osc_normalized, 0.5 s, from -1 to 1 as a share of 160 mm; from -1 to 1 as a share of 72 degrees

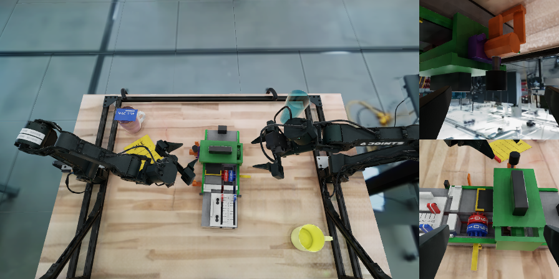R 26 -141 191, 2 80 -60, 100 -2 1, 81. L 57 92 128, 60 -64 -47, 72 69 -2, 80. Camera -262 10 937, 42 0 -91, 0 -100 -1

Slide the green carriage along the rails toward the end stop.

[0.244, 0.487, -0.288, -0.094, 0.009, -0.025, -0.99, 0.000, 0.000, 0.000, 0.000, 0.000, 0.000, -1.00]
